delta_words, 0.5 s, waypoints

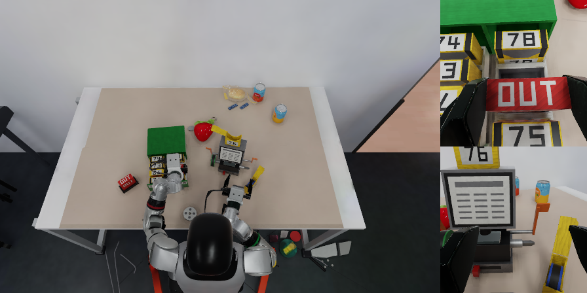R 99 962 419, 25 -1 97, 97 0 -25, 79. L -164 1009 496, -9 65 76, 99 1 11, 62. Camera 1107, 2 86 51, 100 -2 0

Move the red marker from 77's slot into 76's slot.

R right 0 open 1 L left 1 down 11 near 1 tipaway 0 close 3
